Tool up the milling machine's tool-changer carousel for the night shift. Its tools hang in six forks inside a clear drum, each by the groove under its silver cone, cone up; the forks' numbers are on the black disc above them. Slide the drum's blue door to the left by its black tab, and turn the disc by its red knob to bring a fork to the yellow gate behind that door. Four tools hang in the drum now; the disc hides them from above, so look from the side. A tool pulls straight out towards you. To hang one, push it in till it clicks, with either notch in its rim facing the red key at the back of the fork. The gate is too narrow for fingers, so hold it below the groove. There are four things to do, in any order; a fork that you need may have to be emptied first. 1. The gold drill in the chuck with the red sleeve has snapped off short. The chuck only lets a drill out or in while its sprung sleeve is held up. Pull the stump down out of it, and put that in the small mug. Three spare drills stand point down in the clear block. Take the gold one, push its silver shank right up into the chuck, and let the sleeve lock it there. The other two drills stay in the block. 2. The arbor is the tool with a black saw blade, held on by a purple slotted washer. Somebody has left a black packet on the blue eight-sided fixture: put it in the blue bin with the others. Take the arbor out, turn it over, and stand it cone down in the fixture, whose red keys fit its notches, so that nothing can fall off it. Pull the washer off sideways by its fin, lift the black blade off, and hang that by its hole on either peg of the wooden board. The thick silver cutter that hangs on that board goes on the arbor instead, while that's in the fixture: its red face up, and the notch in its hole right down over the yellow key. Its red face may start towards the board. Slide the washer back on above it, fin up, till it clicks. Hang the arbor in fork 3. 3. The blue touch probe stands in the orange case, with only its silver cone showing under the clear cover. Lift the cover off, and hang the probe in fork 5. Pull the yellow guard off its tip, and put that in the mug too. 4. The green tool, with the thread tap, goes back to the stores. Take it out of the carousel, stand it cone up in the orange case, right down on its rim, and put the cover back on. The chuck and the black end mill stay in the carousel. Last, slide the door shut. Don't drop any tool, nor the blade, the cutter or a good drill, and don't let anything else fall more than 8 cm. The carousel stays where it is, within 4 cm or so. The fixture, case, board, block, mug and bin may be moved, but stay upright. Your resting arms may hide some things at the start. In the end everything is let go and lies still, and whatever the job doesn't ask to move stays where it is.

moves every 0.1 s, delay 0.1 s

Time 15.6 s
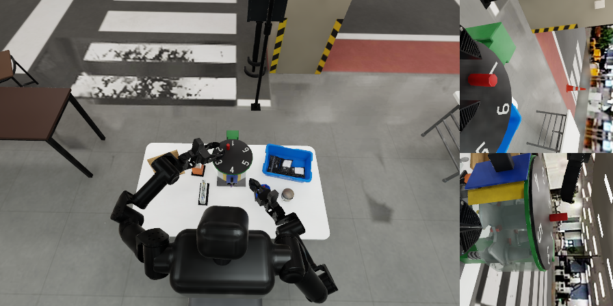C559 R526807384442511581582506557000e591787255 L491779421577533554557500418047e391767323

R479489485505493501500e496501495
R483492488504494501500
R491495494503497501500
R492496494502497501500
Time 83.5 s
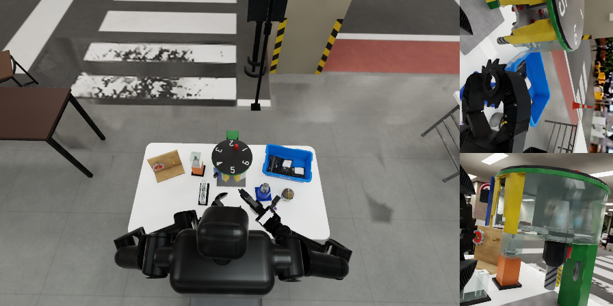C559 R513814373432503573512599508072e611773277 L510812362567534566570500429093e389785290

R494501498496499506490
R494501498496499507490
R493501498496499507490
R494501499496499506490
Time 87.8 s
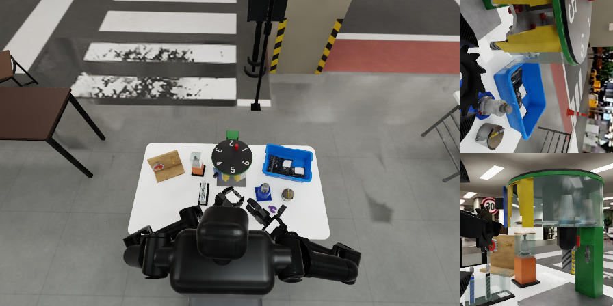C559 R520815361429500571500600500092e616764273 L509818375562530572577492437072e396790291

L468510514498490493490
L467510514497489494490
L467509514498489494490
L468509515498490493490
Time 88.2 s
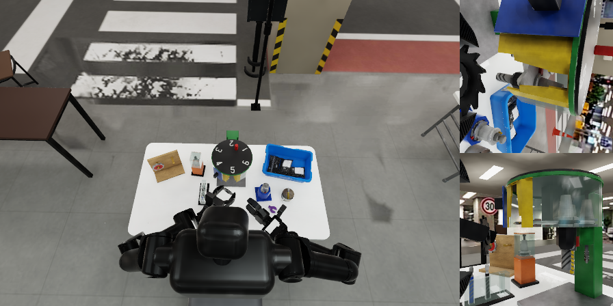C559 R520815361430500571500600500092e616764273 L498820380555526580584484448072e394789285

L468510515498490493490
L468509516498490494490e502502484
L469508516498490494490e503503485
L469507516498489493490
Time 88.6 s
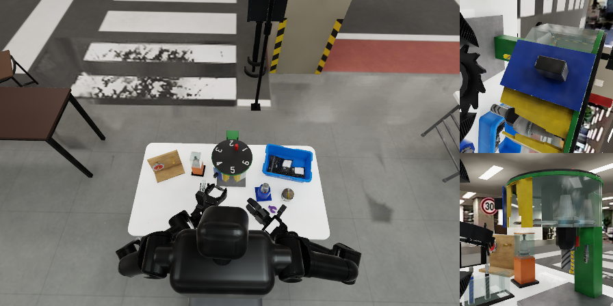C559 R520815361430500571500600500092e616764273 L486823387546523586588474460072e394789280

L469507516498490493490
L470507516498490493490
L469507518499490494490
L470507517499490494490
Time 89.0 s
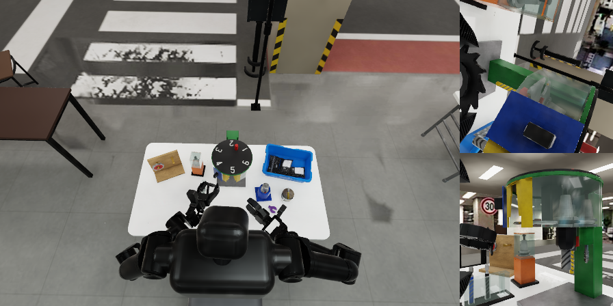C559 R520815361430500571500600500092e616764273 L473826393535521591590464474072e395790277

L469507518498490494490
L470506517498491493490
L470505518499491493490
L470506518499490494490
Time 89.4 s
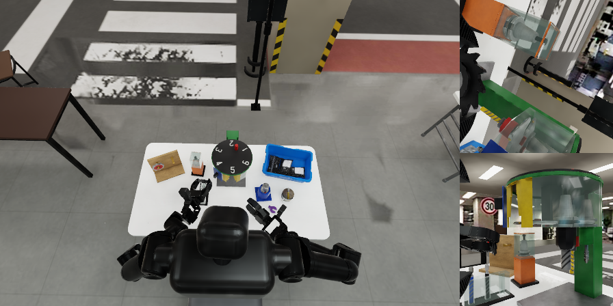C559 R520815361430500571500600500092e616764273 L461828400525520595588455486072e398792277

L471506518499490494490
L470506518499491494490
L470505519499491494490
L470504519499491494490e511506501
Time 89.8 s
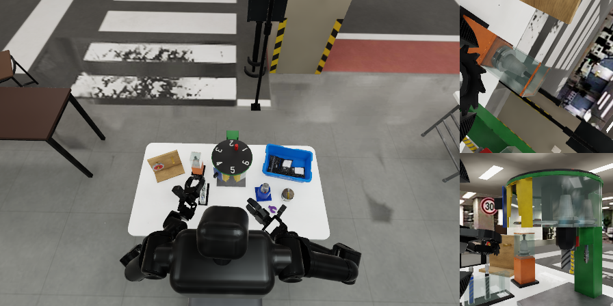C559 R520815361430500571500600500092e616764273 L448831408513520597584446500072e401794278

L471504519499491494490e512506502
L469506519499491494490
L469505519499491494490
L469504519499491494490
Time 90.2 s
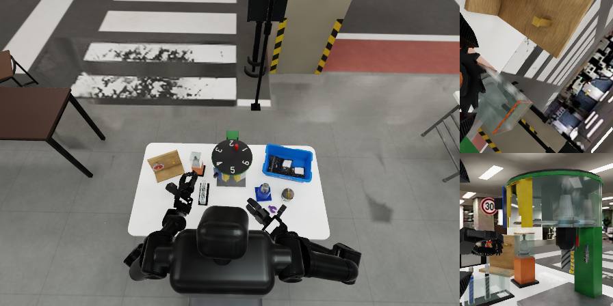C559 R520815361430500571500600500092e616764273 L435834415503522598578439512072e405796280

L470504519499491494490
L470504520499491495490
L482501512500495497490
L484501510500496497490
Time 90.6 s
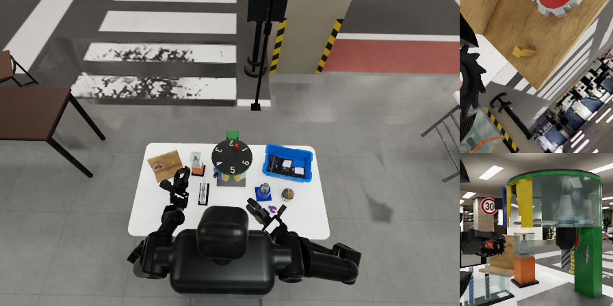C559 R520815361430500571500600500092e616764273 L426835421495523597573434519072e407797284

L483503511499495496490
L481502512500494497490
L490501507500497498490
L492502506500498498490
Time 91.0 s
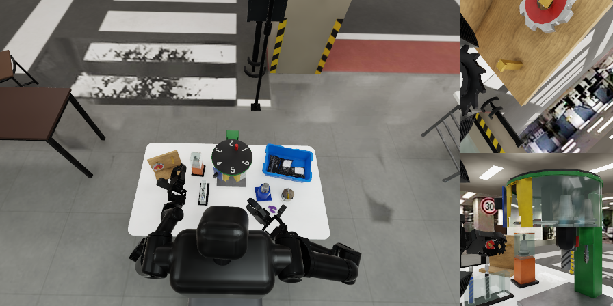C559 R520815361430500571500600500092e616764273 L421837424490524597569432524072e409797286

L491501507500498499490
L490501506500497499490
L492501505499498498490
L493501504499498498490
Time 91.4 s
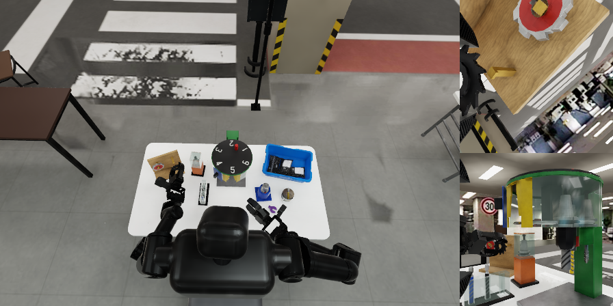C559 R520815361430500571500600500092e616764273 L418837426488525596567430526072e410797287

L493500505e505502502
L493501504500498499490
L493501504
L496500502
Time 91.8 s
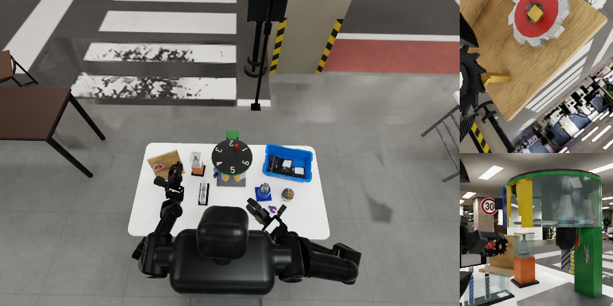C559 R520815361430500571500600500092e616764273 L415838427486525596565429528072e411798288

L498499501
hold
hold
L497499506501499500490
L494499512
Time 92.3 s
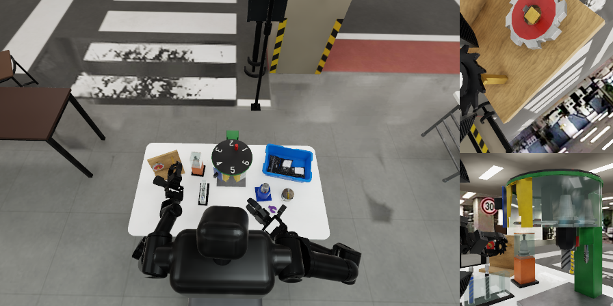C559 R520815361430500571500600500092e616764273 L414838429486525596565429528072e411797290

L493498517
L493498516
L496499511
L497500509
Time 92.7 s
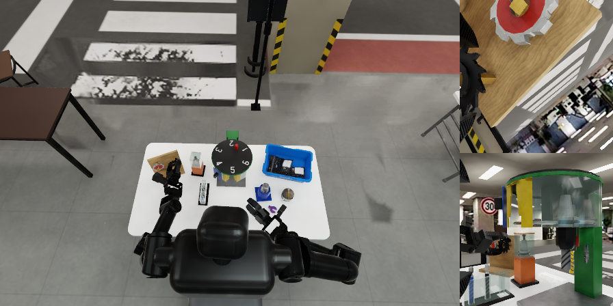C559 R520815361430500571500600500092e616764273 L412837434485524596565429528072e412797294

L497500509
L497499509
L497499508
L499500505
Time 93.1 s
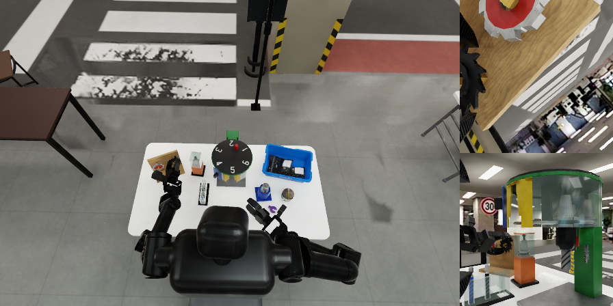C559 R520815361430500571500600500092e616764273 L410837437485524596565429528072e413796297

L499503502
L500506501
L500506500
hold
